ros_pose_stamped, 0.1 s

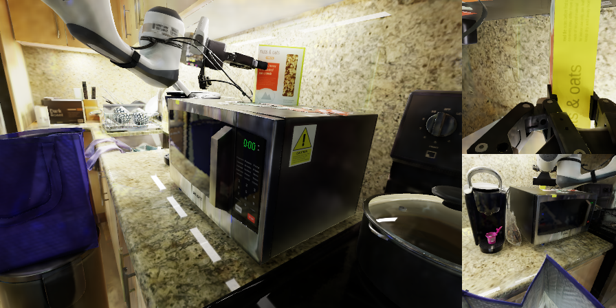R 893 -36 395, 69 -71 -16, 72 70 -1, 31. Camera 318 -450 328, 71 65 -28, 68 -73 5
pose: {position: {x: 0.8931, y: -0.0360, z: 0.3946}, orientation: {x: 0.294, y: 0.703, z: -0.253, w: 0.596}}
gripper: {position: 0.0314}

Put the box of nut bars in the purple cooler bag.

pose: {position: {x: 0.8910, y: -0.0352, z: 0.4024}, orientation: {x: 0.294, y: 0.703, z: -0.253, w: 0.596}}
gripper: {position: 0.0000}
